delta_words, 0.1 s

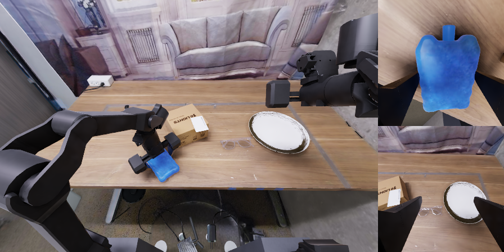R 274 250 346, 0 63 77, 100 -1 1, 86. L -120 521 302, 6 100 4, 79 -8 61, 85. Camera 542, -1 73 69, 100 1 0

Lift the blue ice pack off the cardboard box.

L close 19
